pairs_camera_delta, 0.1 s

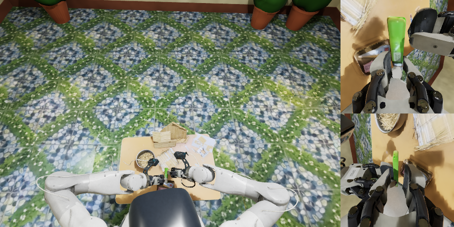R -4 350 1116, -72 15 68, 70 19 69, 21. L -30 393 1116, 69 20 69, 72 -16 -68, 20. Camera 1275, 2 -49 -87

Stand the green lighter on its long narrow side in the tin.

R: position x=-5 y=+3 z=+4 rotation rx=+0.0 ry=+0.1 rz=-0.1 grip=-1 | L: rotation rx=+0.0 ry=+0.0 rz=+0.0 grip=-6
